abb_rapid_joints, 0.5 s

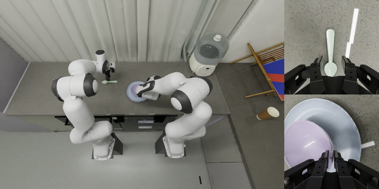R joints 1 6 33 -152 41 174 -27, 413 -53 56, 19 28 -94, -39 -86 -33, 11. L joints 13 16 -15 -123 6 138 36, 568 284 89, 0 0 -100, -100 -7 0, 40. Camera -186 1 1137, 47 -3 -88, -3 -100 2
T_ROB_R: MoveAbsJ [1.3,6.0,32.7,-151.9,41.5,173.9,-27.2], vmax, fine, tool0;
T_ROB_R: g_MoveTo 10.6;
T_ROB_L: MoveAbsJ [13.3,15.8,-14.9,-122.7,5.6,137.7,35.8], vmax, fine, tool0;
T_ROB_L: g_MoveTo 39.9;

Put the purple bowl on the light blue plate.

T_ROB_R: MoveAbsJ [0.8,6.5,32.9,-151.7,41.4,174.2,-27.5], vmax, fine, tool0;
T_ROB_R: g_MoveTo 4.0;
T_ROB_L: g_MoveTo 39.8;
